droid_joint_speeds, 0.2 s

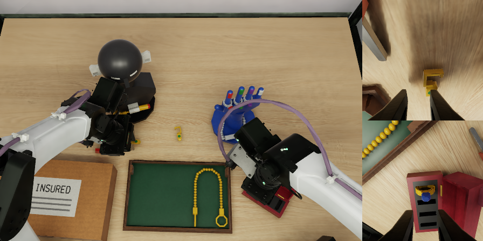R joints 33 78 49 -61 1 -18, 183 -194 81, 3 -2 -100, 77 -63 4, 24. L joints -22 107 63 -35 18 -107, 311 125 25, 5 -34 -94, 99 -11 9, 24. Camera 6 -1 871, 40 -1 -92, -1 -100 1

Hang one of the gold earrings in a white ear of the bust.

[0.00, 0.00, 0.00, 0.00, 0.00, 0.00, 0.74, 0.01, 0.01, 0.01, 0.01, 0.01, 0.00, 0.74]
